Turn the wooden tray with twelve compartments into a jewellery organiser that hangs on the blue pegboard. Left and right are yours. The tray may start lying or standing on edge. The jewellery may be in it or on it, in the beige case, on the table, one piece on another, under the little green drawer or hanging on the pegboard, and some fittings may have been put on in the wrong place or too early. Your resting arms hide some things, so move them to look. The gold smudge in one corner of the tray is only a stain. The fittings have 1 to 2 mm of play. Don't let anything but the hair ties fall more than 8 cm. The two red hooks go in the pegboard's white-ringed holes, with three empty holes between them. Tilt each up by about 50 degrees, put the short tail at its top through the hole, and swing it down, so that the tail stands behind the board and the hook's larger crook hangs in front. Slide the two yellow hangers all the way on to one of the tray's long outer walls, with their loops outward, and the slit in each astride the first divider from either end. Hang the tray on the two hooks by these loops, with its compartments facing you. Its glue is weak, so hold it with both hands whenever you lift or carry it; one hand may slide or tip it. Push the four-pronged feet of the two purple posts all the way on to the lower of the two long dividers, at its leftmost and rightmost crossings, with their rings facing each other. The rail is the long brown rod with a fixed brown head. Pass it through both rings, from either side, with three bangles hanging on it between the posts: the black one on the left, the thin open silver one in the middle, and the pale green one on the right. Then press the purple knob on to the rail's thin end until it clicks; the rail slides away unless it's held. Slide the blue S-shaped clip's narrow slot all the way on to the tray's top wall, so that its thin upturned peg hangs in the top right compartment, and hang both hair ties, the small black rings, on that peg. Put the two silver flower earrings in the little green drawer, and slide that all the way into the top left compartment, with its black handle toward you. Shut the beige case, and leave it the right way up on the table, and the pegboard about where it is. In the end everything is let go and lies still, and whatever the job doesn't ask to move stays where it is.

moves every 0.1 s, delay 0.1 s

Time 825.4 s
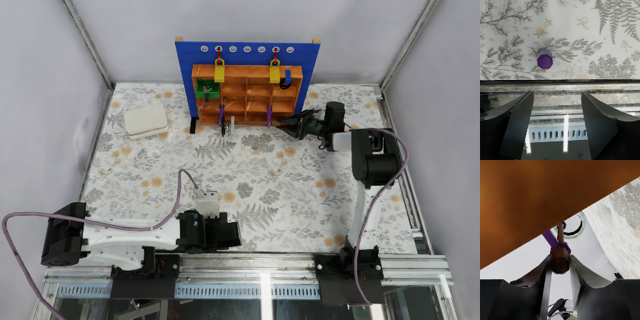C560 R537718413415525547499587451020 L483727312507589546600492501057

L481508504504500510500
L481508504504500510500
L481508504504500510500
L481508504504500510500
L481508504504500510500
L481508504504500510500
L481508504504500510500
L483507504504500510500
L487505503503500508500
L490504502502500506500
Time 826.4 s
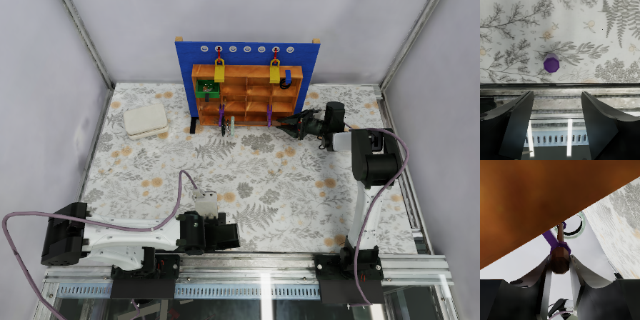C560 R537718413415525547499587451020 L481728313503587549600496500057

L492503501501500504500
L493503500500500504500
L494502500500500504500
L495502499500500503500
L495502500500500503500
L495502500500500503500
L495502500500500503500
L495502500500500503500
L496506502500498504500
L496509503500496504500
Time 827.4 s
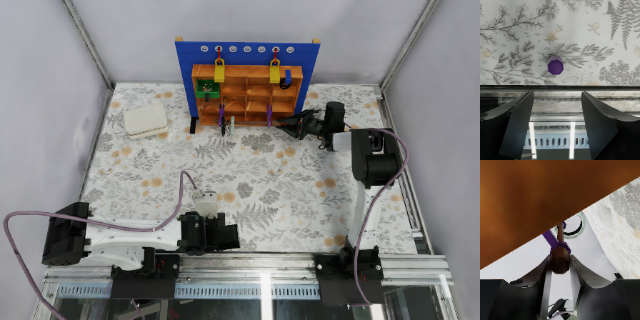C560 R537718413415525547499587451020 L480729313502587549600497500057

L497511504500495503500
L499510505500494501500
L502508506500494499500
L504508507500493498500
L505509508501492498500
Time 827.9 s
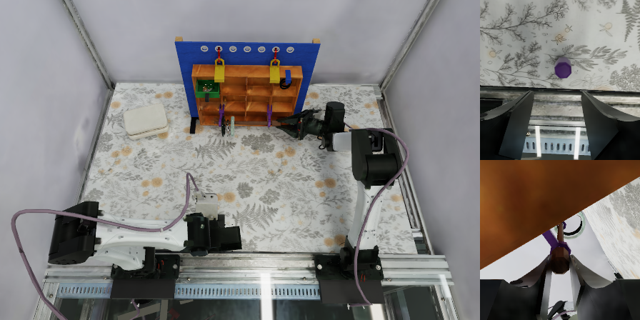C560 R537718413415525547499587451020 L479732314496587549600503503057

L505507506501493498500
L505504504501495497500
L504501504500496497500
L504500504500496497500
L503500503500497497500
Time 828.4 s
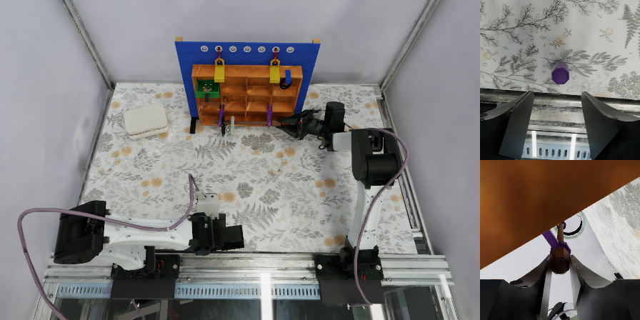C560 R537718413415525547499587451020 L479734315495587549600503506057

L503500503500497497500
L503500502500497497500
L503500502500497497500
L503500502500497497500
L503500502500497497500
L503500502500497497500
L503500502500497497500
L503500502500497498500
L502499502
L502499501
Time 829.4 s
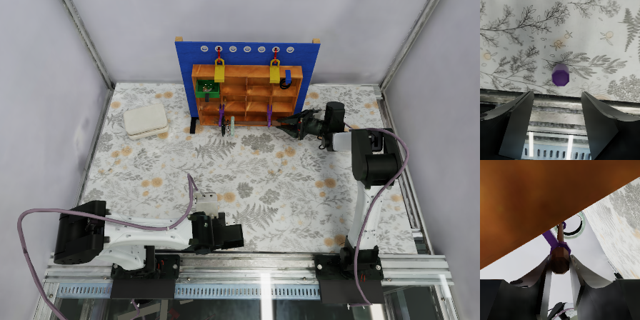C560 R537718413415525547499587451020 L480734315495587549600502508057

hold
L502499500
L502499500
L502499500
L502499500
L502499500
L502499500
L502499500
L502499500
L502499500
L502505503
L502510506
L501512506
L499515505
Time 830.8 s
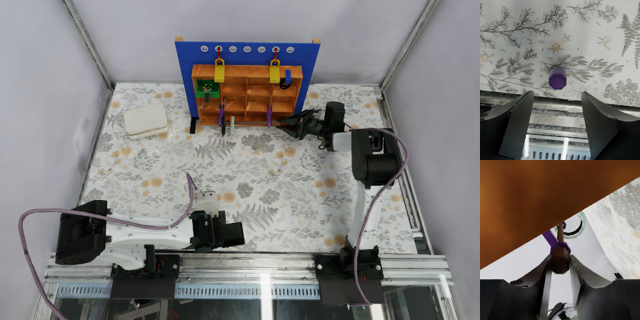C560 R537718413415525547499587451020 L481735317495587549599499511057

L496514503500503501500
L496514503500503502500
L496512503500503502500
L497511503500503502500
L496512503500503502500
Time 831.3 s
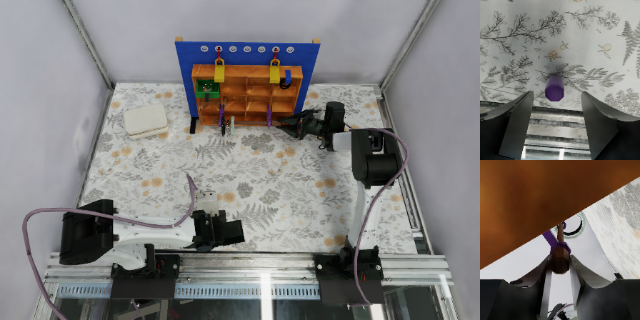C560 R537718413415525547499587451020 L481739318496587549599499511057

L495510502499503502500
L495508501499503503500
L495506500499503503500
L495505498499503503500
L495505498499503503500
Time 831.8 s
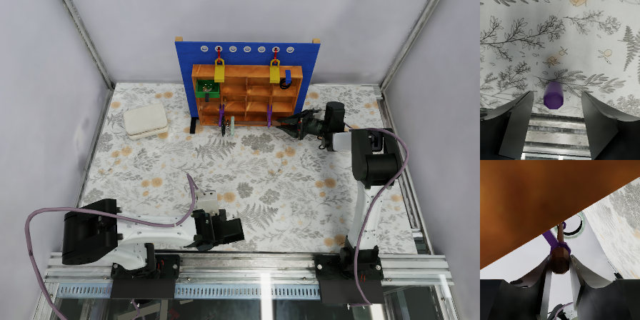C560 R537718413415525547499587451020 L481740319496587549599498511057

L495505498499503503500
L495505498499503503500
L494505498499503503500
L494505498499503503500
L494504498499503503500
L494504498499502503500
L494504498499502503500
L494504498499502503500
L494504498499502503500
L494504498499502503500
L494504498499502503500
L495504498499502502500
L497503499
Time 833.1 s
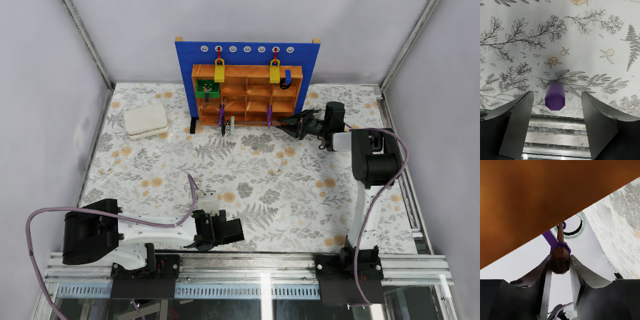C560 R537718413415525547499587451020 L480741319495587549600500509057

hold
hold
hold
hold
hold
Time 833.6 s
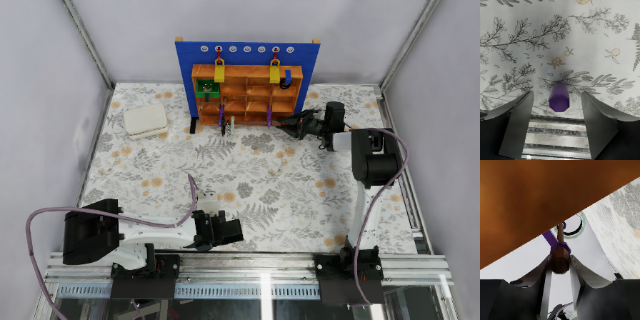C560 R537718413415525547499587451020 L479742319495587549600501508057

hold
hold
L500500499500500500460
L500500499500500500460
L500499499500500500465
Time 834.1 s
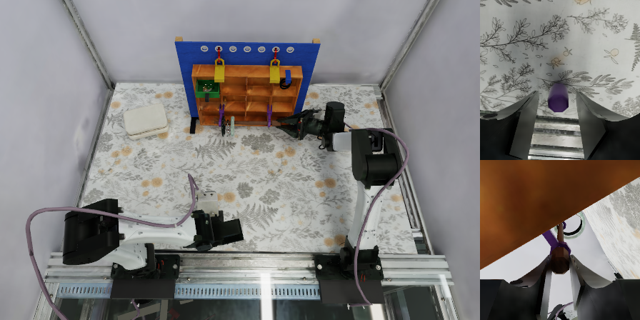C560 R537718413415525547499587451020 L480742319495587549600501509021

L500500499500500500489
L500500499500500500490
L500500499500500500490
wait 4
L500490500
L500480500
L509464503497497496490
L519449507494494493490
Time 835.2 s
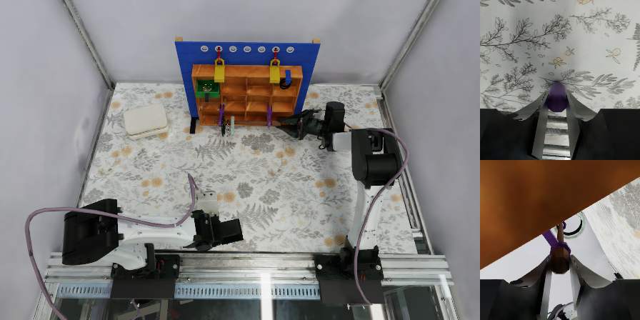C560 R537718413415525547499587451020 L479739319494587548600502509021

L528452512490490488490
L528464514487489487490
L524481515485489486490
L525490517484490485490
L530493522485491481490
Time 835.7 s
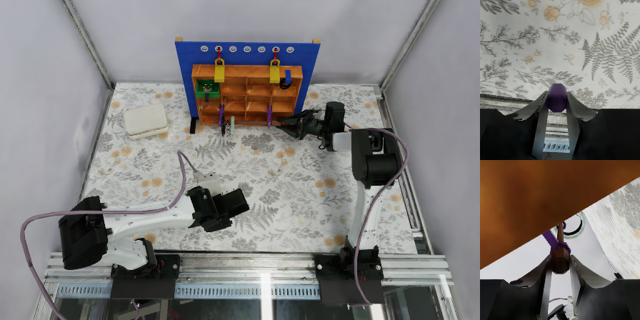C560 R537718413415525547499587451020 L488728326502593536595488527021

L537491528486491477490
L541489535489492474490
L543487540492493472490
L537487530496497477490
L534485533498497477490
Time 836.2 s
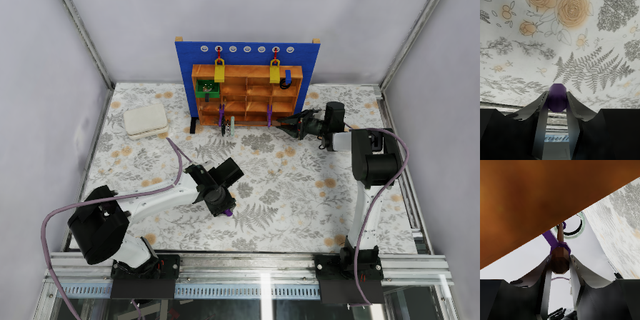C560 R537718413415525547499587451020 L495729338517596523585474547021

L532484538498497476490
L529484536499497478490
L524483543501497477490
L523481544502498475490
L522481542503499476490
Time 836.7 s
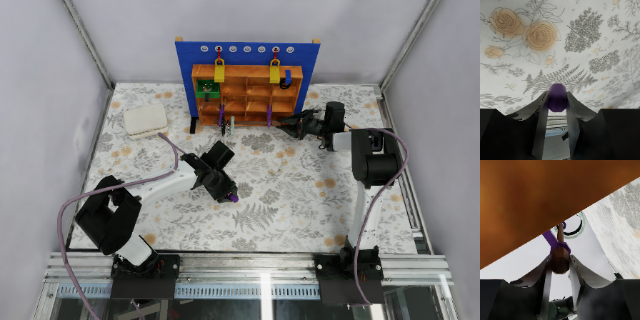C560 R537718413415525547499587451020 L499729349534592520574461555021

L517481547504498476490
L515480547505499476490
L513479545506499476490
L507478548507499476490
L504476548509500476490
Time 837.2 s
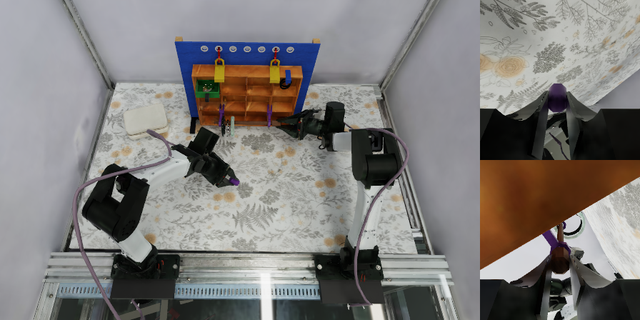C560 R537718413415525547499587451020 L498729364550583524558448563021

L502476546510501476490
L497476546511501477490
L494475545513502477490
L491474544513502477490
L486474542515502478490
